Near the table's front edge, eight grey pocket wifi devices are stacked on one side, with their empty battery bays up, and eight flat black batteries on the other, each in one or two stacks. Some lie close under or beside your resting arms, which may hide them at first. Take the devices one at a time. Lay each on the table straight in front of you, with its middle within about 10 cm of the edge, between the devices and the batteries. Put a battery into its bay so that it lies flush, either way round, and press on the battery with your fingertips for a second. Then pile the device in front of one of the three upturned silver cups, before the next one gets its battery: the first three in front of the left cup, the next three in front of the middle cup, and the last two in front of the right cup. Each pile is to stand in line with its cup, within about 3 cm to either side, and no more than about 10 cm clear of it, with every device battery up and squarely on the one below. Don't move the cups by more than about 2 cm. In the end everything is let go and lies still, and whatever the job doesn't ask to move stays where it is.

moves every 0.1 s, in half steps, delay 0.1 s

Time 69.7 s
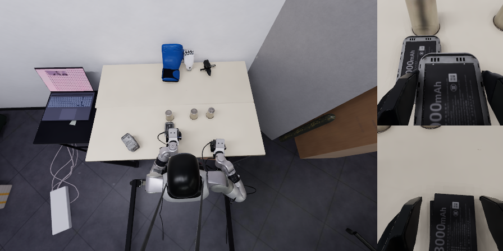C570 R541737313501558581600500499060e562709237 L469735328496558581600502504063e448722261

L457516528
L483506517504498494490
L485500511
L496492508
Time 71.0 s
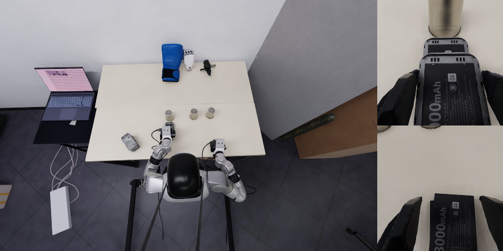C570 R541737313501558581600500499060e562709237 L461738332497559581600500504063e441720262

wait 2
L498502544
L494504586502498500490
L491512568
L493524522
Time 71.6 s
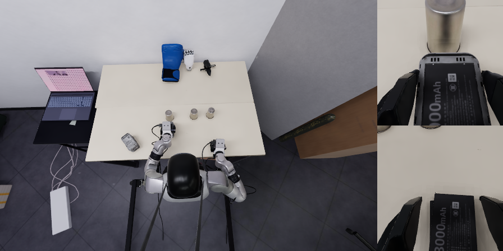C570 R541737313501558581600500499060e562709237 L461737341497557582600500504063e442718267

L498522494
L500518492
L500512494
L500506498
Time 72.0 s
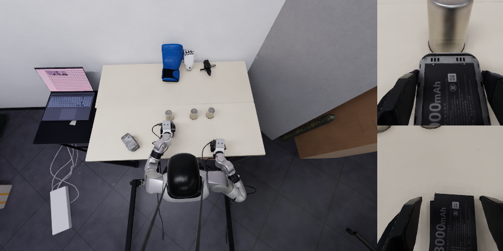C570 R541737313501558581600500499060e562709237 L461740342496558582600500505063e442718268

L500504498500500500514
L500504498498500500511
L500506498498500502507
L500508496
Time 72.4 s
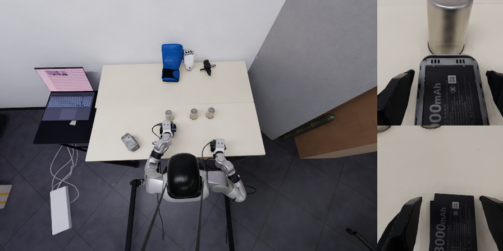C570 R541737313501558581600500499060e562709237 L461740342496557582600500505073e442718267

L500506498
L500504498
L500482498
L500462500
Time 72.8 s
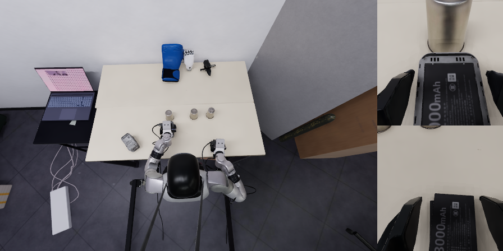C570 R541737313501558581600500499060e562709237 L461740342496558582600501505073e442718267

L476454491500494498500
L451460480500488496500
L414466464500478498500
L388468455500472498500
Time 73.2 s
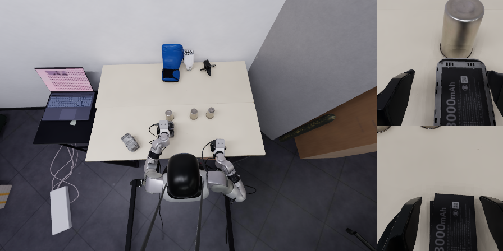C570 R541737313501558581600500499060e562709237 L455734340491558581599501510073e441717267

L378468450502468498500
L376468450502468498500
L376468450502468498500
L374470448502468498500
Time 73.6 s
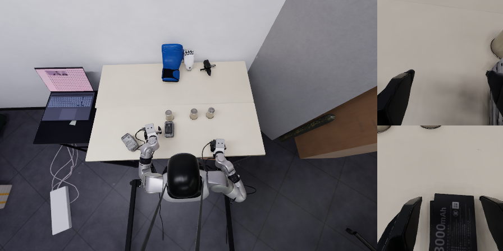C570 R541737313501558581600500499060e562709237 L433730331475558577596501529073e434717260

L372474448502466498500
L372476448502466498500
L370488448502466498500
L370498446500466498500
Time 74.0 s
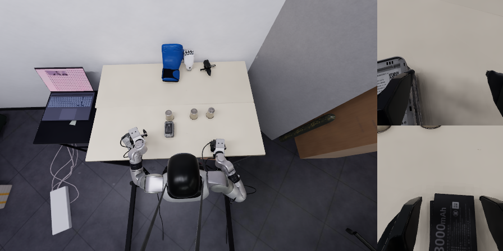C570 R541737313501558581600500499060e562709237 L411726322460558571588501548073e428714253

L398504459502472498500
L423506471502478500500
L459504484502488500500
L474498491500494502500
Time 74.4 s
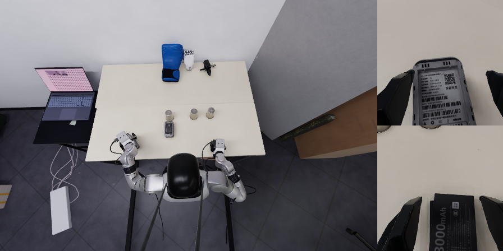C570 R541737313501558581600500499060e562709237 L396728316452559565580499560073e425712248

L486494495
L488494495
L490496496
L492496496
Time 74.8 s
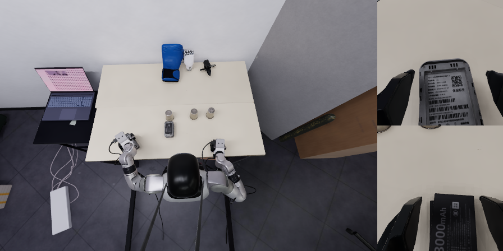C570 R541737313501558581600500499060e562709237 L394728315451559564579499561073e424711248

L494498496
L496498498
hold
hold
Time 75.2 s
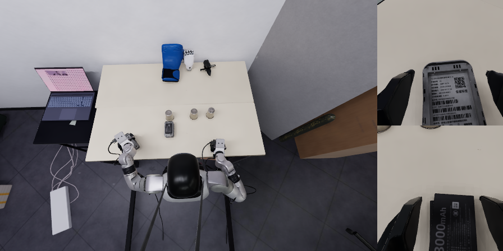C570 R541737313501558581600500499060e561710237 L394727315450559564579500562073e424711248

hold
R506506500502510500500 L500506500502490502500
R510512500504520500500 L502512500502482504500
R508524500502518500500 L504526502502486504500
R504532500500508498500 L504538504502494504500
R502524500 L502530504
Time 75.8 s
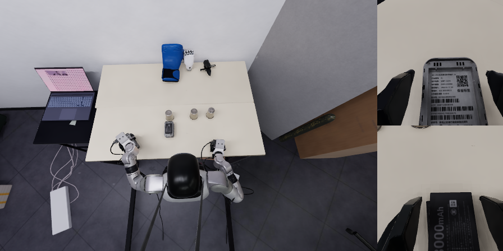C570 R543740313508558581600500490060e559712236 L393730314444558560574501568073e427713248

R498512500 L504518504
R496504500 L504504504
R496502500 L504502502
R498500500 L506502502500502498480
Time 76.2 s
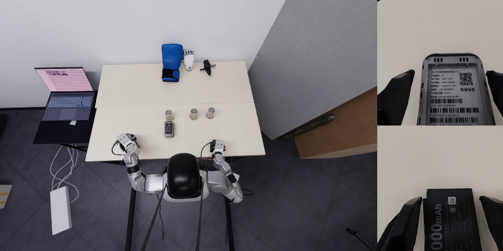C570 R543742313509557581599499490060e558712235 L393733315443557559573502568073e428714247

L506502502500502498480
R498500500502500502477 L504502502500502498488
R498500500502500502477 L504502502500502498490
R500500500500500500488e508494502 L504502502500502500490
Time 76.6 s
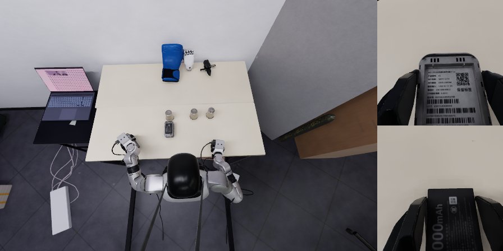C570 R543742313509557582599500490049e558712235 L393733315443557560573501568063e428714247

R500500500500500500490e508494504 L502502500500500500490
R498500500500500500490
R498500500500500502490
R500484500 L502474500
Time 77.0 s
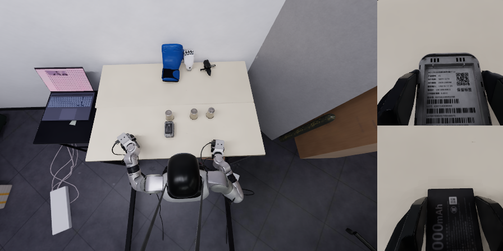C570 R543742313509557582599499490048e559711236 L393733315444557560573501568063e428714247

R500468500 L502448500
R500468502 L547446482500510500490
R500480502 L590458462500520500490
R502492500 L634486466502532500490
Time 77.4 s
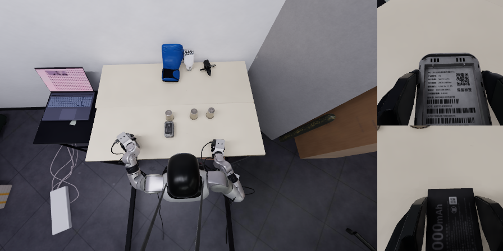C570 R543738312508558581599500490048e560711236 L398727313445558560575502566063e428714248

R502494502 L649498479502540502490
R502494502 L657512489502542502490
R500494502 L660520495502544500490
R500496502 L658526497502544502490
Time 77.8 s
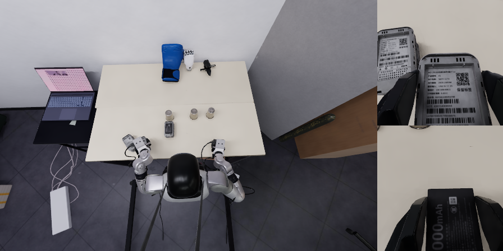C570 R543738312508558581599500490048e560711236 L425728309462558572588500547063e437720243

Re512492505 L656528499500542504490
Re512490505 L658530499500542502490
L662532501500544500490e524506495
R500504498 L662534501502536500490e528506507
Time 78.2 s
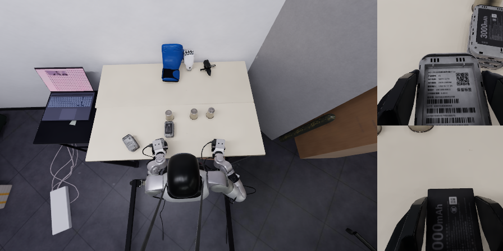C570 R543737313508557582600499490048e561710237 L452734309481558579597500523063e446723240

Re504496502 L610524501500522500490e516504511
Re504496502 L554510498500508500490e504502510
Re504498502 L514502497e488498505
Re502498502 L508502496e484496505
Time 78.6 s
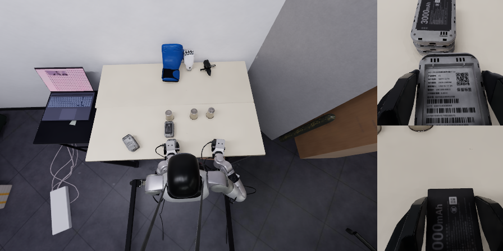C570 R543737313508557582600500490048e562709237 L468737309490558581599502511063e449724242

L564516499500510496490
Re502498502 L564514499500510496490e515504515
Re500500502 L540510498e505502514
Re500500502 L508502498e487498511
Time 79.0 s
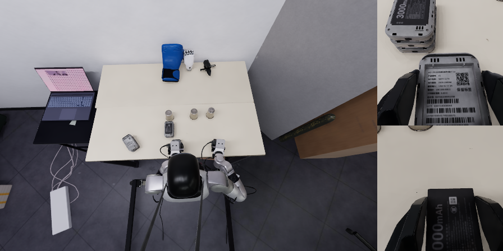C570 R543738313508557582599500490048e562709237 L475739309495558581600500507063e449724244

Re500500502 Le485498513
Re500500502 L506500496e485496513
Re500500502 L504500496e483496513
L552518512
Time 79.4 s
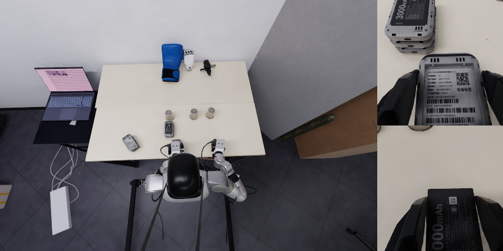C570 R543738313508557582599500490048e562709237 L475739309494558581600501507063e447724246

Re502500502 L550520512e531506527
Re502500502 L532514507e515502521
Re500500502 L496504500e487496515
Re500500502 Le485496517
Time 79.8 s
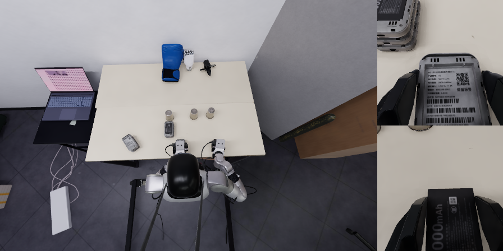C570 R543738313508557582599499490048e562709237 L482742311494558581600500507063e450724249

Re500500502 Le485496517
L549520514
L545528532
L520530543
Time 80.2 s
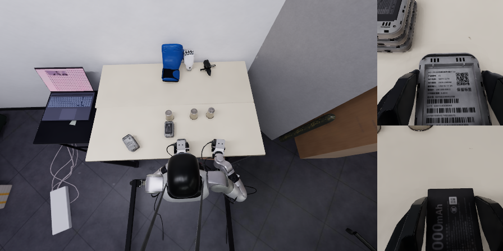C570 R543738313508557582599500490048e562709237 L486743312495559581600499506063e450724252

L485518531502496506490
L489504518
L492498508
L496494506
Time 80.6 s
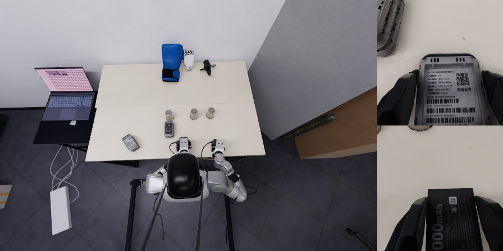C570 R543738313508557582599500490048e562709237 L487747316494559580600501507063e453724255

L496494506
L496494506
L496496506
L496498502
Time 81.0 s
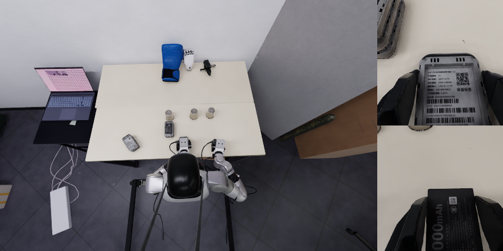C570 R543738313508557582599500490048e562709237 L487746316494558581600501507063e453724256

hold
hold
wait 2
L502508502
L502518504502500502490
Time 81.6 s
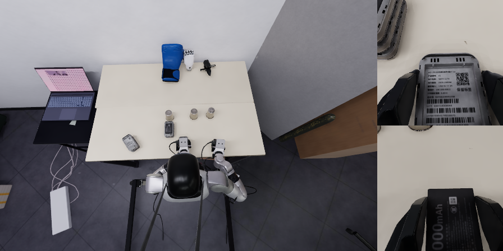C570 R543738313508557582599500490048e562709237 L486746317493558581600501508063e452724256

L500516502
L500508500
L500504498500502500514
L500504498500502500511
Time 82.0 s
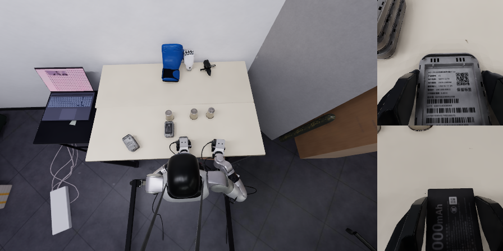C570 R543738313508557582599500490048e562709237 L486748317492557582600502508064e452724256

L500504498500500500507
hold
L500504498
hold
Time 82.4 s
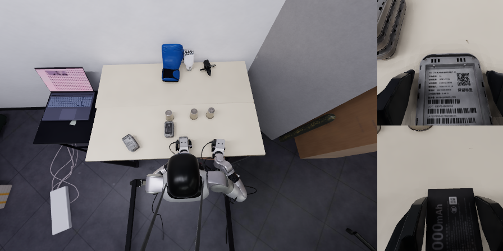C570 R543738313508557582599500490048e562709237 L486748317492557582600502508073e452724256

L502482498
L500462500
R460496498500496502490 L470454497498494498500
R422492495500492504490 L440458495500488498500e487502479
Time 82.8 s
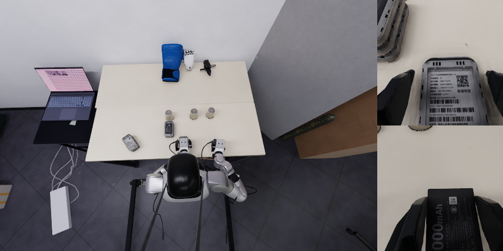C570 R542738313509557582599499490048e561710238 L486744317492556582600503508073e452724255

R372484496500484506490 L398456491500480498500e474502465
R350484497500482506490 L372448490500474500500
R336498501498478506490 L358442492502470498500
R338516501498478504490 L354444489500470498500
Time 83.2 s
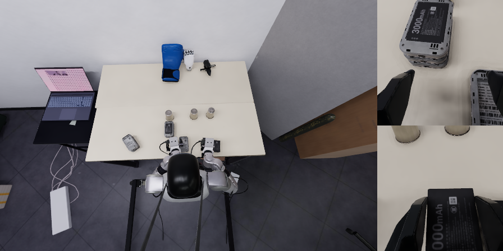C570 R521734314500556583600506497048e552719247 L468737315481557580598502521073e447724251

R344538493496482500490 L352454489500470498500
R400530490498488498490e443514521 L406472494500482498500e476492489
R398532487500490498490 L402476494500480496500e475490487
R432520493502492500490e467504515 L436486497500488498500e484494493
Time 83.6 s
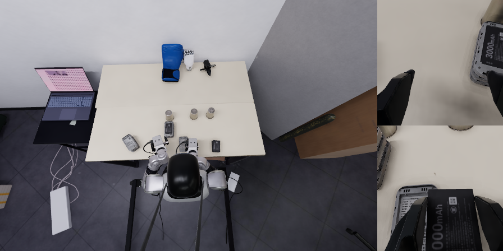C570 R498739314492557582600507505044e537725254 L446730314469557576593501537073e439721248

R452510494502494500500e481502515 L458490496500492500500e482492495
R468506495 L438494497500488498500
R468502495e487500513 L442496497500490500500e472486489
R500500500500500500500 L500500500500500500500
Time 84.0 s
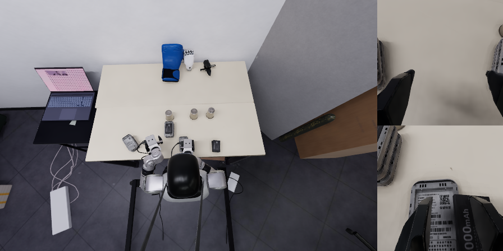C570 R491742313491557582600506506038e534725256 L436728313464557574590501543073e437720247

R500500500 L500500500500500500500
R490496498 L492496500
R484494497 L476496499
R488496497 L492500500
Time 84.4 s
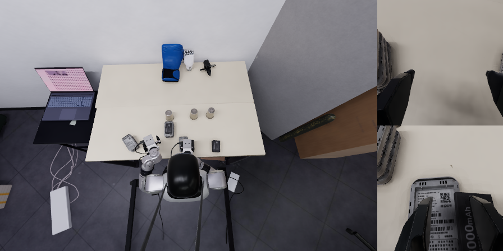C570 R492743313493557582600506505038e534725257 L435728313463557573590501544073e436720247

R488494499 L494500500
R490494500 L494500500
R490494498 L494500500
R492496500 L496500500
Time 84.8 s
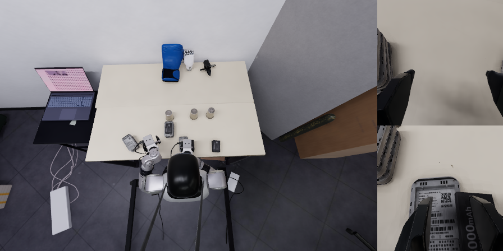C570 R491743313493557582600506505038e534725257 L434728313463557573590501544073e436720246

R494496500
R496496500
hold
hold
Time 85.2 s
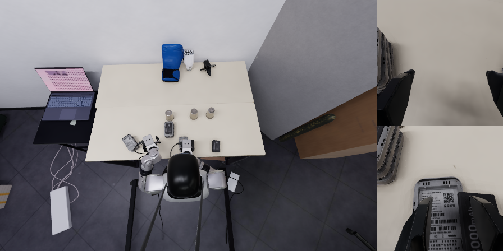C570 R490742313492557582600506506038e534725257 L434728313463557573590502544073e434719246

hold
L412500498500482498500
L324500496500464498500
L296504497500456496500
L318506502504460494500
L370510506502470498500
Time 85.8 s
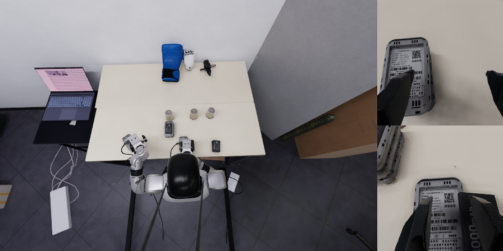C570 R490742313492557582600506506038e534725257 L409730313452559565581501559073e428714244

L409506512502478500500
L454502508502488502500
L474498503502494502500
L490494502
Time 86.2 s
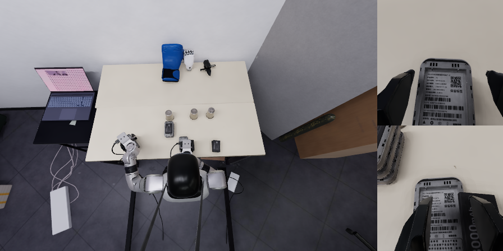C570 R490742313492557582600506506038e534725257 L395732315446560559574500567073e425711247

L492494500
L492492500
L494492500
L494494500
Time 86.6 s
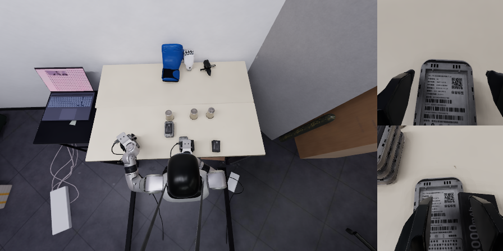C570 R490742313492557582600506506038e534725257 L394732315446560559574500567073e425711247

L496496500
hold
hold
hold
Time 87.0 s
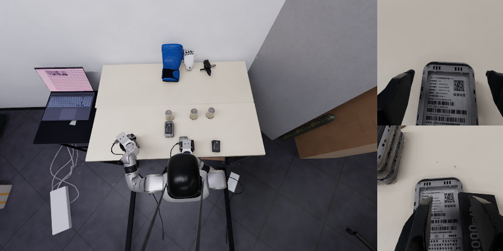C570 R490742313492557582600506506038e534725257 L394731315445559559573500568073e425711247

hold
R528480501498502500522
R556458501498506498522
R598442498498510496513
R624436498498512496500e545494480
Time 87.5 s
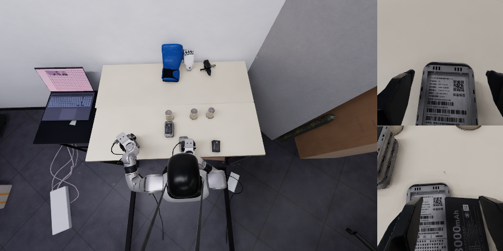C570 R496737313494557582600505504059e537724256 L394731315445559559573500568073e425711247

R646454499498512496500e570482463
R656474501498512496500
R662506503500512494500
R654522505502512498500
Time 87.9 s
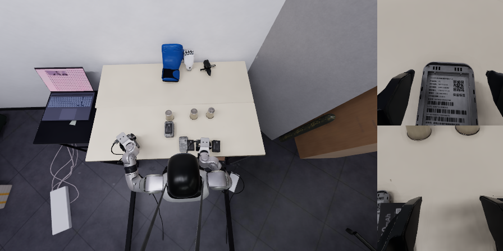C570 R522732312502559580600501497060e549720250 L394731315445559559573500568073e425711247

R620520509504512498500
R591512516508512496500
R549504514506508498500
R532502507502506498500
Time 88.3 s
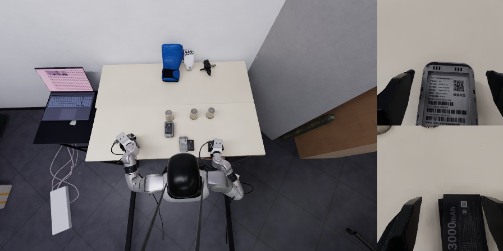C570 R539737312506560580600501492060e559712239 L394731315445559559573500568073e425711247

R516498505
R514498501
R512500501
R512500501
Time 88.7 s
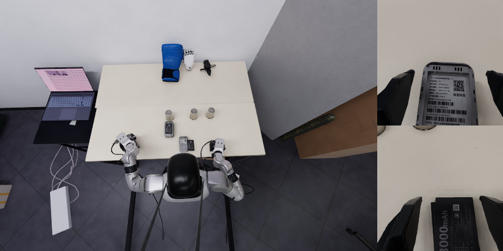C570 R541737313507559581600501491060e560712238 L394731315445559559573500568073e425711247

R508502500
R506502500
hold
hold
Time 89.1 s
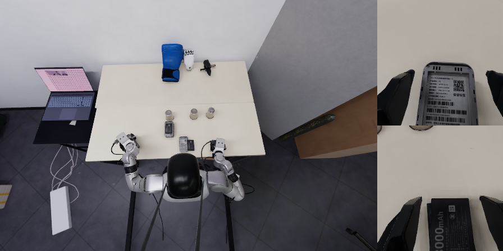C570 R542737313508559580599500490060e560712238 L394731315445559559573500568073e425711247

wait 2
R466500498500496506500
R430500499501492512500
R376500498501484522500
R348500497501478528500
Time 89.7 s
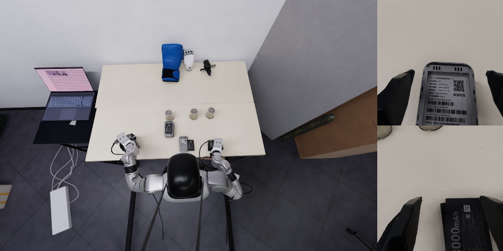C570 R535737313503559581599506492060e557714240 L394731315445559559573500568073e425711247

R334512497499476530500
R334526493499476530500
R372532492499482520500
R408526494499486514500
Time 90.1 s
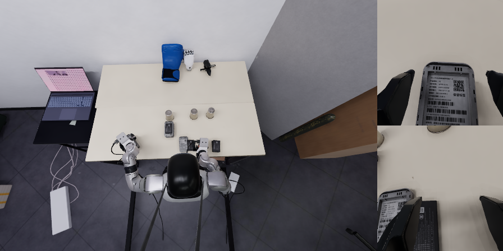C570 R509739314483557580597525503060e546722245 L394731315445559559573500568073e425711247

R450512496502490506500
R472502497502494504500
R484498497
R488496497
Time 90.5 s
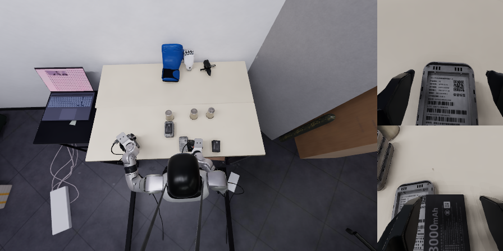C570 R502742313478556580596528506060e542723246 L394731315445559559573500568073e425711247

R488496495
R488496495
R492496498
R494496500
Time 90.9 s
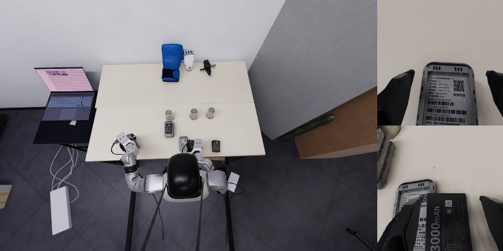C570 R501742313478557579596528507060e542723245 L394731315445559559573500568073e425711247

R496496500
R498496500
hold
hold
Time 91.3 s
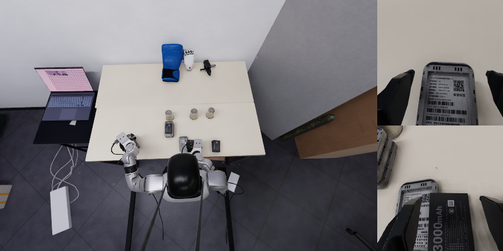C570 R500741313477556580596528508060e542723245 L394731315445559559573500568073e425711247

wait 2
R496512504502502498495
R492522506504502498495
R492532504
R492534500
